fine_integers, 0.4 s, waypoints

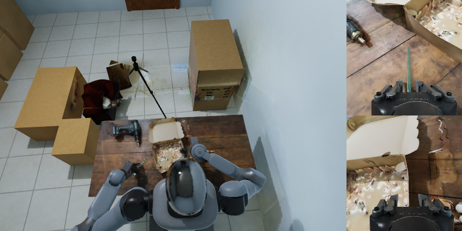R 390 -30 48, 35 29 -89, 14 -96 -26, 42. L 301 288 14, 46 -32 -83, -61 -79 -4, 26. Camera -86 31 1419, 49 0 -87, -4 -100 -2
38956,-3045,4758,-28033,-1361,-5430,4225,30131,28759,1379,27054,-9357,8506,2637

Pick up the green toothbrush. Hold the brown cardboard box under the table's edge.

39078,-2957,4566,-28024,-1466,-5429,0,30245,28793,1261,27111,-9266,8537,0
